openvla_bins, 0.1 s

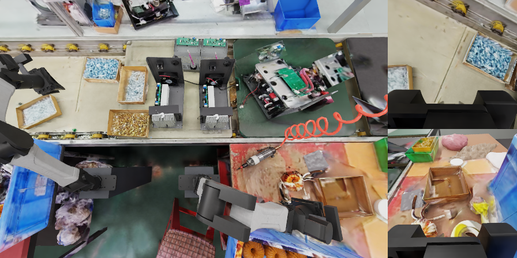R 443 320 633, 84 11 54, 1 98 -21, 37. L -665 -194 768, -6 -29 95, 91 -41 -6, 30. Camera 853, 0 -23 -97

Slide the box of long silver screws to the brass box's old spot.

128 128 128 128 128 128 127 122 130 130 128 127 126 109
